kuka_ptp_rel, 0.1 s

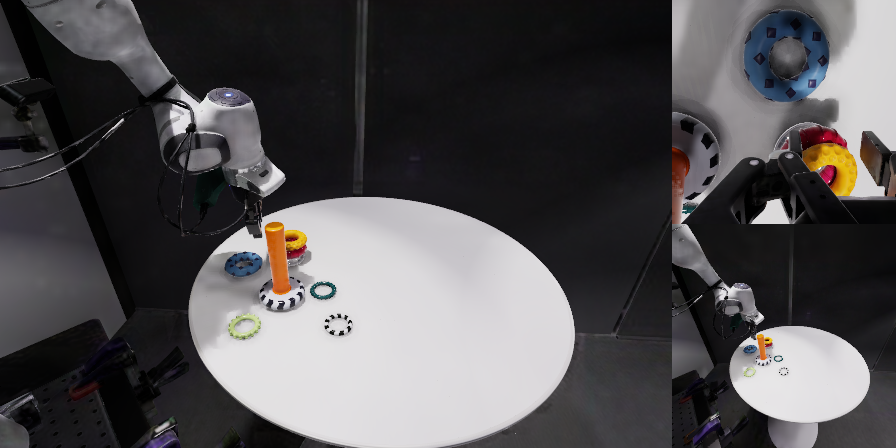R joints 16 20 4 -131 41 165 17, 554 194 127, 20 28 -94, 53 78 34, 48. Camera 195 -488 541, 59 65 -48, 74 -68 -1

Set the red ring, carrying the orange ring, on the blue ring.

PTP_REL {A1 3.10, A2 4.36, A3 -3.78, A4 8.36, A5 -5.93, A6 -7.63, A7 6.07}
GRIP(48.3)
